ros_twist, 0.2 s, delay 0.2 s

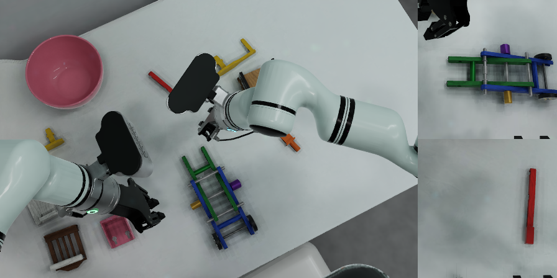R 396 -85 56, 30 12 -95, 49 -87 4, 24. L 284 79 112, -26 -34 -90, -96 2 27, 20. Camera 171 35 949, 21 -11 -97, -47 -88 0

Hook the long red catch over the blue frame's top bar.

right_twist: {linear: {x: 0.028, y: 0.001, z: -0.010}, angular: {x: 0.01, y: 0.05, z: -0.15}}
right_gripper: {position: 0.023}
left_twist: {linear: {x: 0.000, y: 0.000, z: 0.000}, angular: {x: 0.00, y: 0.00, z: 0.00}}
left_gripper: {position: 0.019}
